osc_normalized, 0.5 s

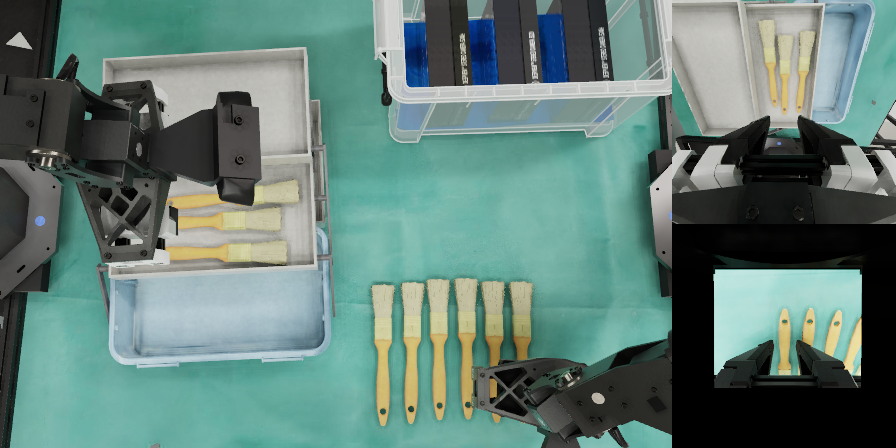R -198 -208 18, 0 -1 -100, 3 100 -1, 27. L -14 178 217, 0 -7 -100, -100 -7 0, 35. Camera -150 0 799, 18 3 -98, 1 -100 -2

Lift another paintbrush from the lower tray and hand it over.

[0.004, 0.047, 0.186, 0.031, 0.005, -0.073, 0.13, 0.002, 0.010, -0.102, 0.011, 0.001, 0.000, 0.29]
